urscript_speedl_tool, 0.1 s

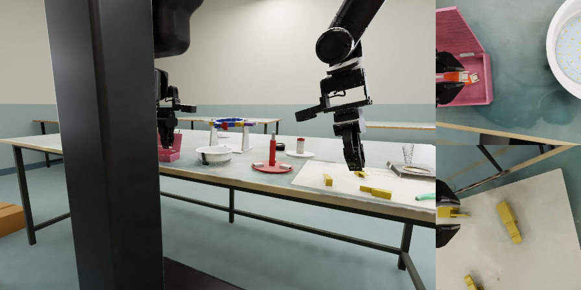R 350 145 529, 17 97 -17, 68 1 73, 25. L -207 158 870, -1 100 -1, -38 -1 -92, 12. Camera 212, 0 18 98, 100 0 0

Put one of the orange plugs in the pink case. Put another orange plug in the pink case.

speedl(in_tool([-0.011, 0.001, 0.023, 0.00, 0.00, 0.00]), a=5) # right
rq_move(194) # right
speedl(in_tool([-0.005, -0.001, 0.014, 0.01, 0.04, -0.08]), a=5) # left
rq_move(255) # left
